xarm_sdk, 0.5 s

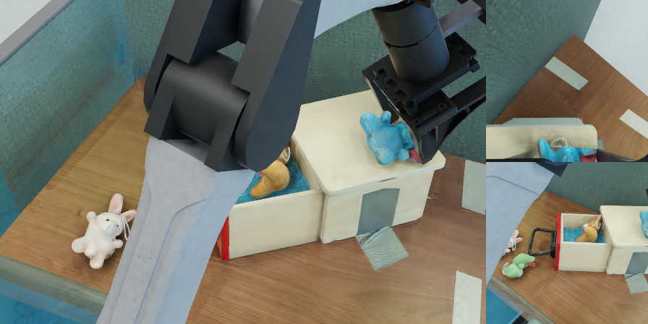R 452 -147 118, 27 -34 -90, -74 -67 3, 74. Camera -181 -201 652, 67 27 -69, 38 -93 0
arm.set_servo_cartesian([451.7, -146.9, 117.9, 178.3, -25.8, -47.4])
arm.set_gripper_position(850)

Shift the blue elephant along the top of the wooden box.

arm.set_servo_cartesian([455.2, -147.4, 121.5, 178.9, -27.0, -47.8])
